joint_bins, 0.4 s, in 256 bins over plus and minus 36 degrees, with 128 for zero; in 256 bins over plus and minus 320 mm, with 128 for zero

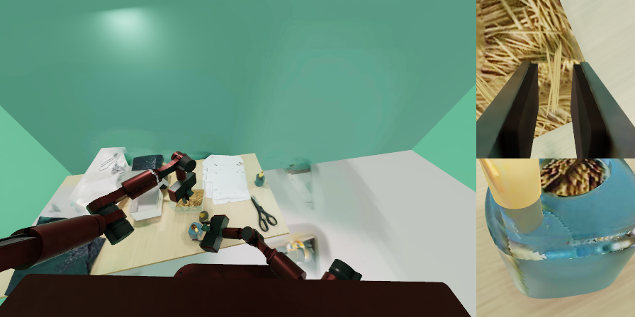R joints 125 -106 -133 -32 78 33 -80, 438 187 42, 24 81 -53, 96 -28 0, 87. L joints -129 -90 138 -56 -31 92 76, 590 284 92, -13 4 -99, -91 40 14, 15. Torso joints 270. Base. Camera 95 0 875, 73 0 -68, 1 -100 1

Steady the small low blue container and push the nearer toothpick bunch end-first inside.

130 125 128 134 132 127 123 242 129 127 128 133 129 122 131 44 128 128 128 128
